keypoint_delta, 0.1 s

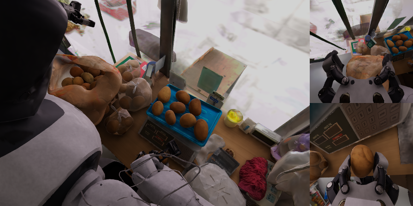R 25 885 237, 24 87 43, 50 26 -82, 64. L -287 469 731, 66 57 49, 61 -1 -80, 120. Camera 958, 0 85 53, 100 0 0

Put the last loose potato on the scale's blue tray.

R502481496518491492481477565
